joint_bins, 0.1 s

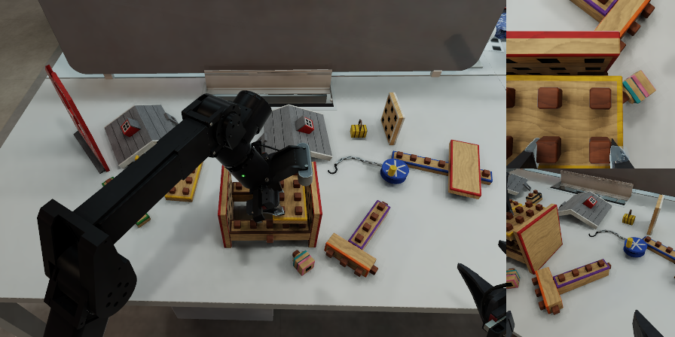R joints -40 39 35 -35 -61 -36, 239 -301 214, 84 44 -31, 46 -89 -1, 74. L joints -31 133 129 -71 24 55, 399 -20 130, -1 -49 -87, -100 0 2, 45. Camera -1 -1 701, 64 4 -77, 2 -100 -3

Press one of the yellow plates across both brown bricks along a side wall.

128 128 128 128 128 128 218 128 127 123 133 128 128 0
